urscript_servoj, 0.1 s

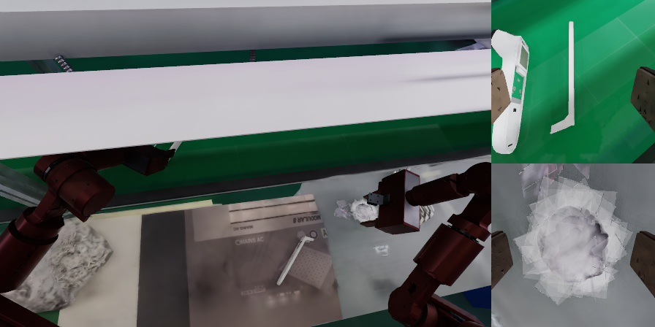R joints 127 -86 -53 -114 6 128 -94, 375 -437 32, 8 15 -98, 87 -49 0, 74. L joints 32 95 -46 -86 -13 74 -14, 626 123 79, 53 -37 -77, -57 -82 0, 74. Base. Head -10 64. Camera 273 -14 655, 42 -15 -89, -17 -98 8
servoj([2.2082, -1.5039, -0.9180, -1.9868, 0.1032, 2.2421, -1.6460]) # right
rq_move(0) # right
servoj([0.5652, 1.6497, -0.8057, -1.4985, -0.2278, 1.2967, -0.2366]) # left
rq_move(0) # left
set_base([0.000, 0.000, 0.0000])
set_head([-0.1762, 1.1172])

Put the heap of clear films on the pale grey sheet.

servoj([2.2329, -1.4915, -0.9196, -2.0131, 0.1032, 2.2956, -1.6417]) # right
rq_move(1) # right
